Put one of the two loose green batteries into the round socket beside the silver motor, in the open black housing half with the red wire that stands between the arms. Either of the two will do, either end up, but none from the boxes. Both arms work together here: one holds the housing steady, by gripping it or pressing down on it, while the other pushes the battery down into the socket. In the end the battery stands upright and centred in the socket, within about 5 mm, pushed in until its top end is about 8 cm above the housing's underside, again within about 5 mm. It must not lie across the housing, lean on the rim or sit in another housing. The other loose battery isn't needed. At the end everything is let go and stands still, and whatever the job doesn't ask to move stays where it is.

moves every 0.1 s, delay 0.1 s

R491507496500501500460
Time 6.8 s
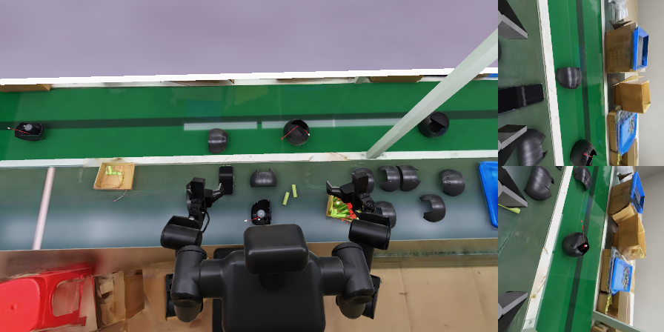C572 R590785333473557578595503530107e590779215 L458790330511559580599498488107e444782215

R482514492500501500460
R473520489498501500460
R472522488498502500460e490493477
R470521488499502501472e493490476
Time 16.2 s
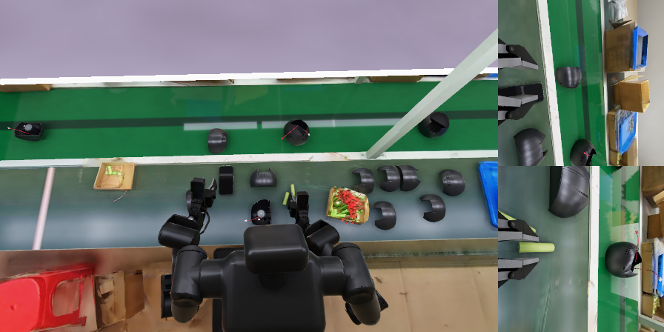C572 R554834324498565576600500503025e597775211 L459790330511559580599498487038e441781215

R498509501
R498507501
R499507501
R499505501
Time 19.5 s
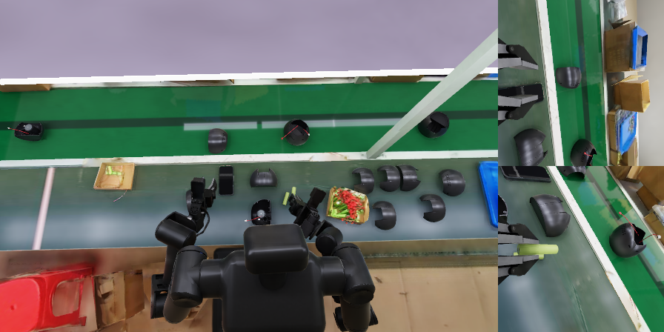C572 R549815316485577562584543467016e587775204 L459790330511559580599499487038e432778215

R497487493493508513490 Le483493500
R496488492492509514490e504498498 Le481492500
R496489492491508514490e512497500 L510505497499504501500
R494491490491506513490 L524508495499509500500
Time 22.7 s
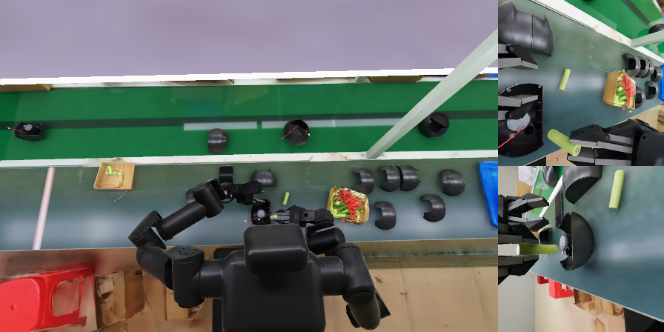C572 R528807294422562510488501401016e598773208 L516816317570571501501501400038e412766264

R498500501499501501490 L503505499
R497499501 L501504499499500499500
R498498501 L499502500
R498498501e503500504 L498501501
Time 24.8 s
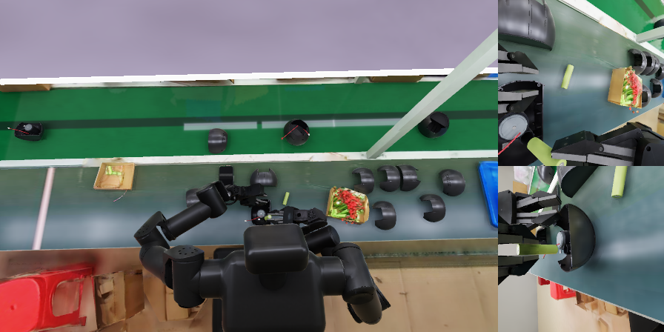C572 R522811294423563510487499401016e599775212 L519825316571571500500500400024e415768264

R498504500 L503504499
R498504500 L502504499
R498505501500500499490 L502504500
R499506501 L502505500
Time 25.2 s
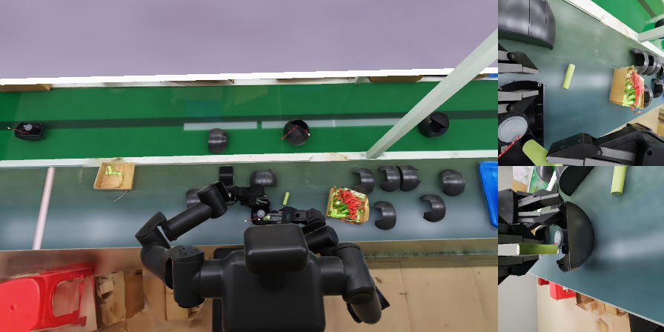C572 R521813294423563510487499401016e599775212 L519827316571571500500500400024e416768264

R499503501 L502503500
L502501499
hold
hold
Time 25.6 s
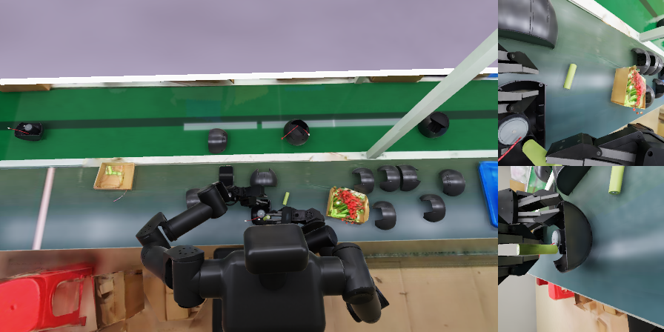C572 R521814294423564509487499401016e599775213 L519828316571571500500500400024e416769264

L502499500
L502499500
hold
L501500500500500500476
L500500500500500500476
L500500500500500500488
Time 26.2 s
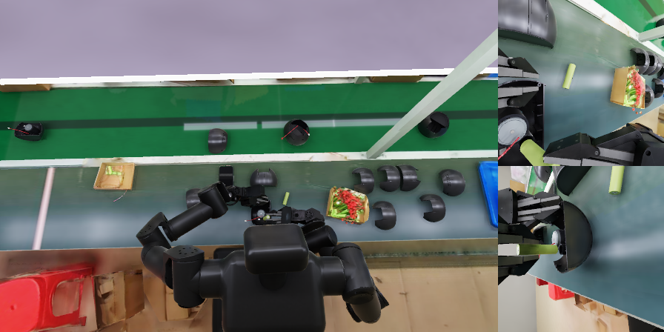C572 R521814294423564510487499401016e598775213 L520828316571571500500500400008e417769264

L499500500500500500493
L499500500500500500493
L499500500500500500493
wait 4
R501502499500500501490
R501504498500500503490
R502504499
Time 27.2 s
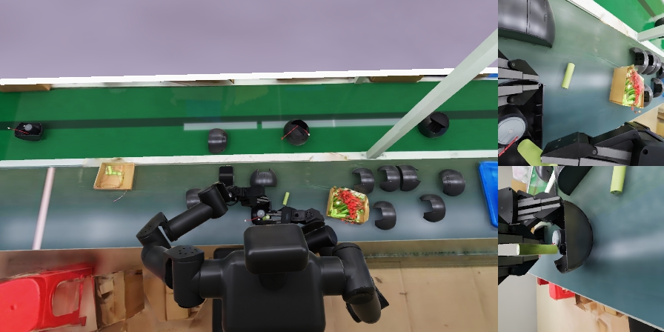C572 R521814294422562509488499401016e598775212 L520828316571570500500500400008e417769264

R503505500
R502504500
R503505499500500499490
R503505499
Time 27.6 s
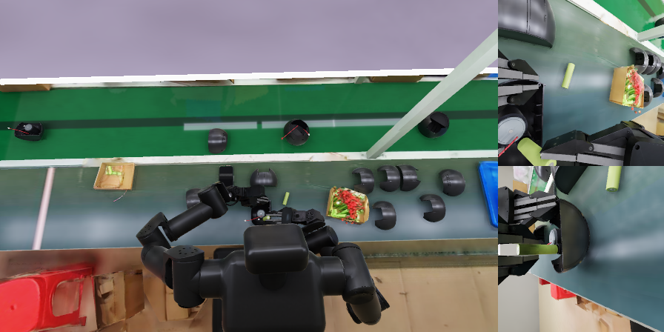C572 R521816294422562510487499401016e598775212 L520828316571570500500500400008e417769264

R501505500499500495490
R499505500499500492490
R497502500499500494490
R497503500499500494490
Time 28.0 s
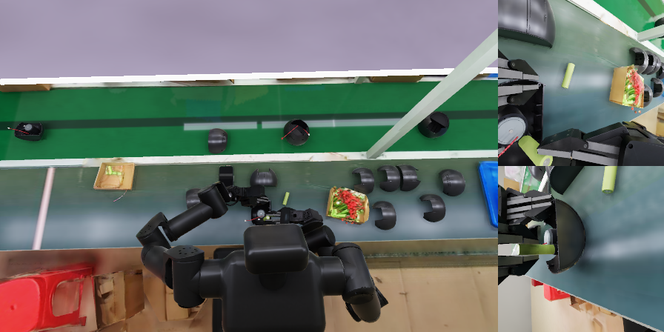C572 R521818294426567509487499401016e598776214 L520828316571570500500500400008e417769264

R497504500499500492490
R497503500499499493490
R497504500500499495490
R498505500500500496490
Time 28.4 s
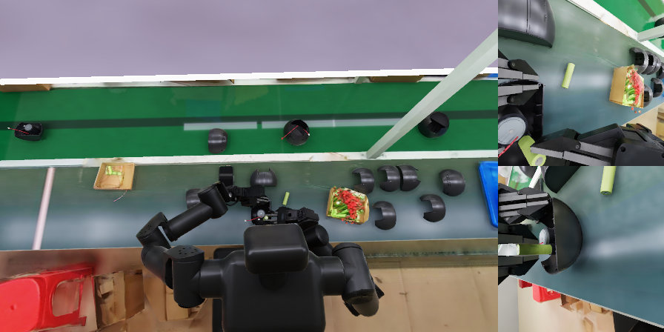C572 R520819294434574508487500401016e597778218 L520828316571570500500500400008e417769264

R499506499499500496490
R500506499
R500506499
R501506499
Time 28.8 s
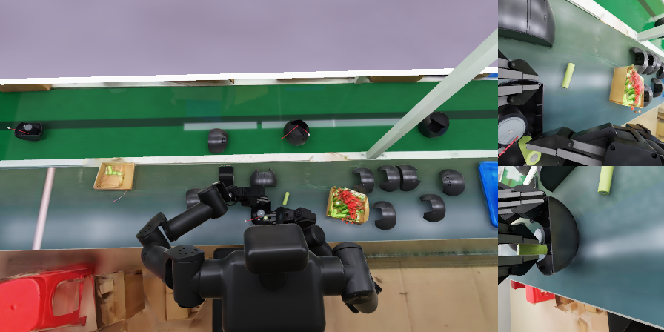C572 R520821294436577508487500401016e597779220 L520828316571570500500500400008e417769264

R501504499
R501505500
R501506500
R501507500
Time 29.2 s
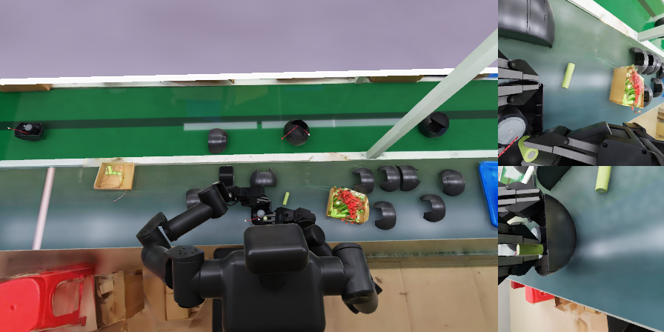C572 R519824294436577508488500401016e597778220 L520828316571570500500500400008e417769264

R501504500
R501504499
R501504500
R501505499
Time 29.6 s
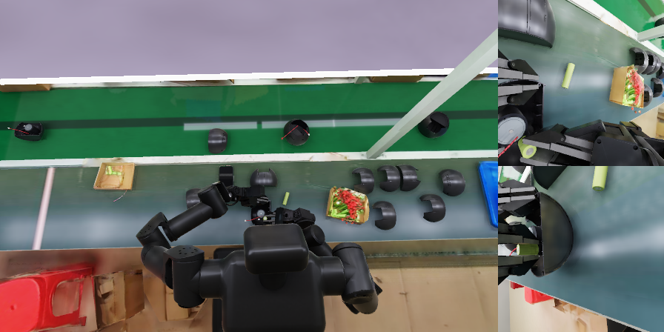C572 R519825294436577508488500401016e596778220 L520828316571570500500500400008e417769264

R501504500
R501504500
R501505500
R500500500
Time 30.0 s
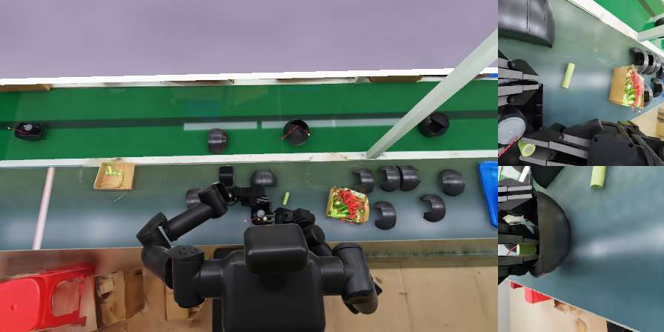C572 R519826294436576508488500401016e596778219 L520828316571570500500500400008e416769264

R500500500500500500490
hold
hold
R501501500500500500514 L500501500500500500517
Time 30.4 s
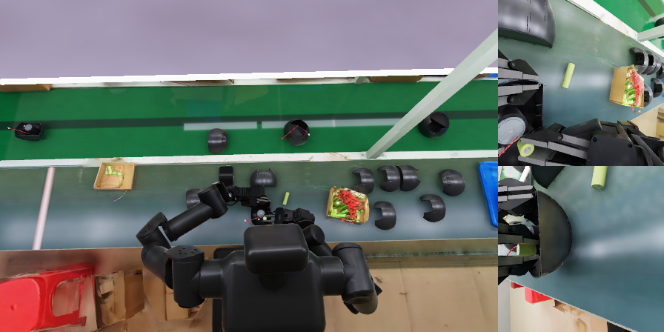C572 R519826294436576508488500401016e596778219 L520828316571570500500500400008e416769264

R501501500500500500511 L500500500500500500517
R501501499500500500508 L502499500500500500513
L504497499
L504497499
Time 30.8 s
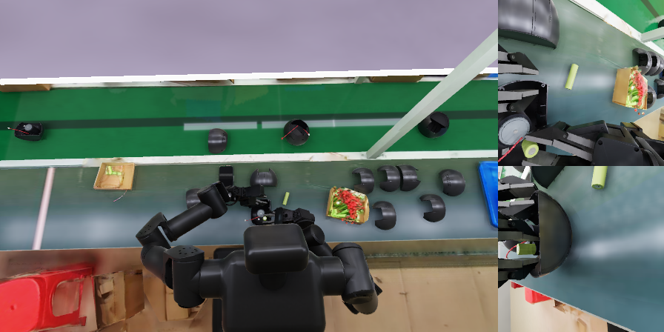C572 R519826294436576508488500401025e596778219 L519829316570571500500500400023e416769264

L503498499
L502499500
hold
hold
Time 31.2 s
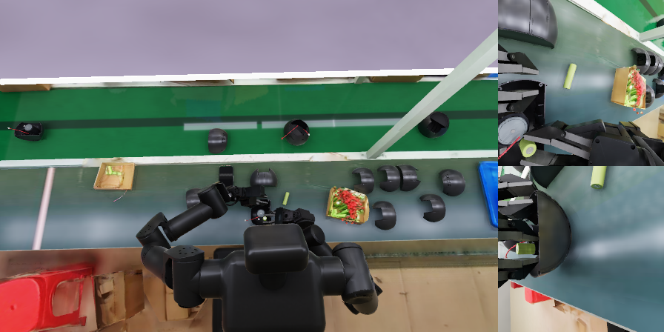C572 R519826294436576508488500401025e597778219 L519828316570571500500500400023e416769264

R503494500 L498494500
R505488500 L495488500
R512477499 L485477501
R519469498 L478469502
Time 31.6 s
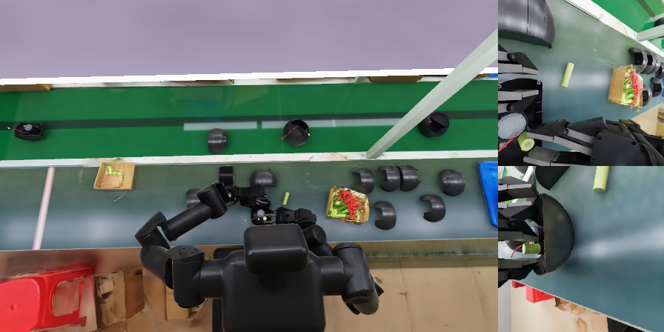C572 R521822294436576508488500401025e598778219 L518825315571571499500499400023e415767264

R521468499 L476468504
R521471499 L476471503
R513483500 L485484503
R504495501e507498504 L494495503
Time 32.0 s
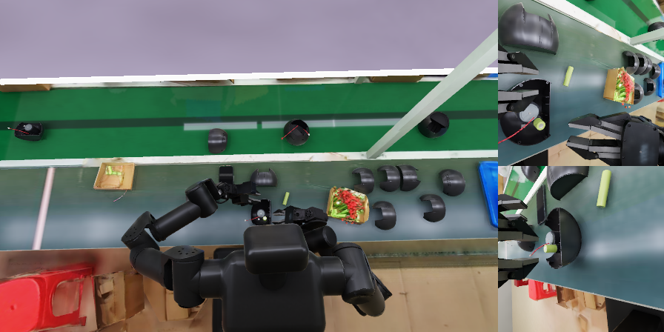C572 R529810293436576508488501401025e603775218 L510813316571571500500500400023e407762263

Re505499504
hold
hold
hold
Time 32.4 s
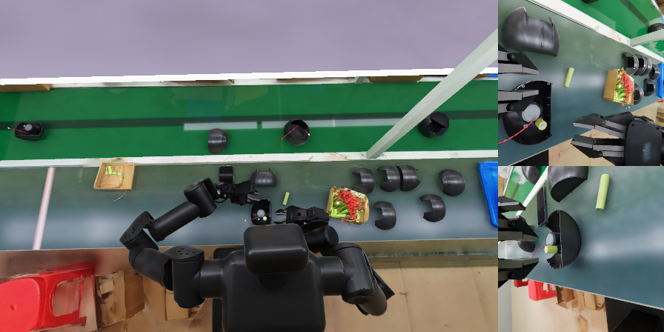C572 R529810293436576508488500401025e605775219 L510813316571571500500500400023e407761263

hold
hold
hold
hold
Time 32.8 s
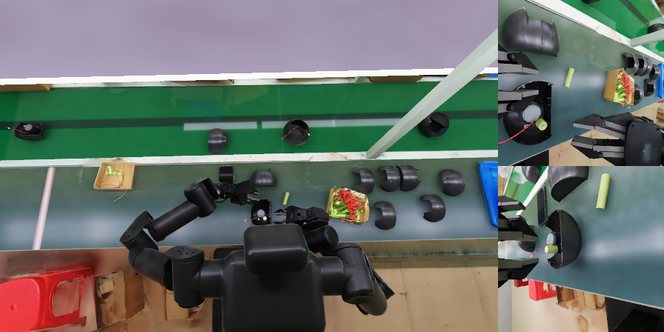C572 R529810293436576508488500401025e605775219 L509813316571571500500500400023e407761263

hold
hold
hold
hold
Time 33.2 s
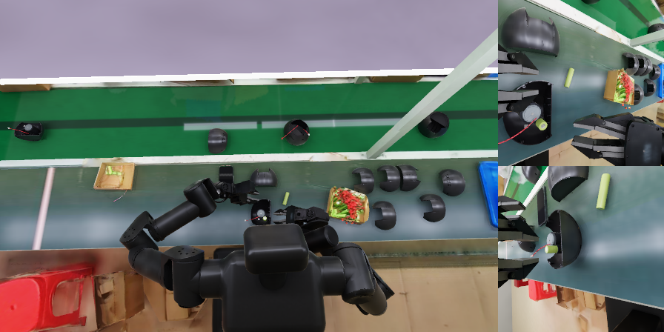C572 R529810293436576508488500401025e605775219 L509813316571571500500500400023e407761263

hold
hold
hold
hold
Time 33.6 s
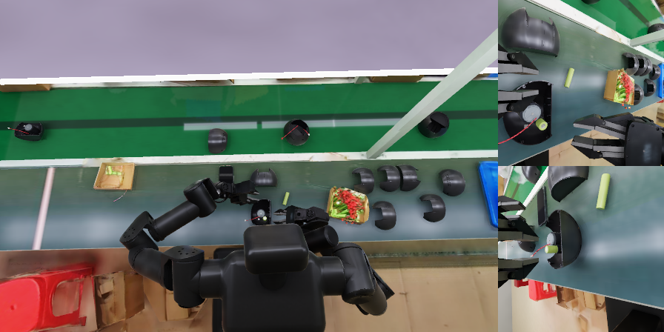C572 R529810293436576508488500401025e605775219 L509813316571571500500500400023e407761263

done
